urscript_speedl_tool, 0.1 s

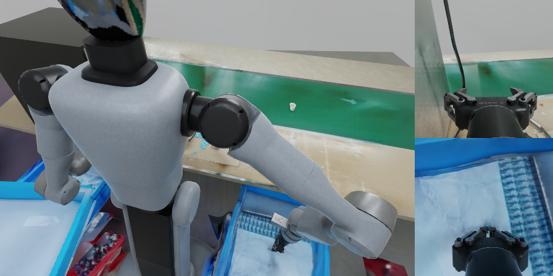R 285 1062 419, -15 98 8, 48 0 88, 8. L -235 674 1032, 39 29 87, 91 1 -41, 102. Camera 862, 0 68 73, 100 0 0

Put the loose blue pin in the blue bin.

speedl(in_tool([0.000, 0.000, 0.000, 0.00, 0.00, 0.00]), a=5) # right
rq_move(250) # right
speedl(in_tool([0.000, 0.000, 0.000, 0.00, 0.00, 0.00]), a=5) # left
rq_move(0) # left
